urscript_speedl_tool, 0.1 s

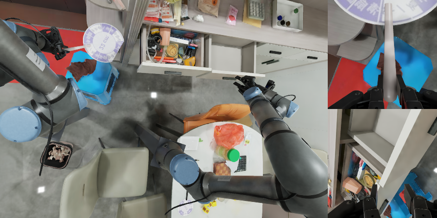R 693 778 142, -39 74 55, 31 67 -68, 39. L -237 989 295, 41 90 13, 30 0 -95, 20. Camera 848, 30 95 -3, 95 -30 0

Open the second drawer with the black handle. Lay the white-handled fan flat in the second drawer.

speedl(in_tool([-0.190, -0.110, 0.106, -0.27, -0.02, 0.25]), a=5) # right
rq_move(138) # right
speedl(in_tool([0.115, 0.034, -0.213, -0.11, -0.06, 0.25]), a=5) # left
rq_move(255) # left
